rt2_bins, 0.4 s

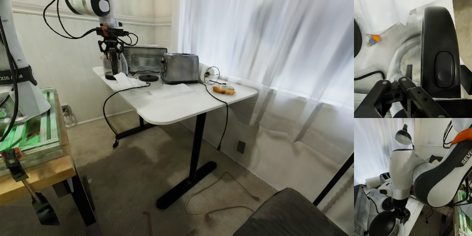R 416 369 139, 5 17 -98, -95 31 0, 66. Camera 117 -644 273, 56 67 -49, 78 -62 5

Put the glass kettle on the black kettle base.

0 128 129 128 128 128 128 184
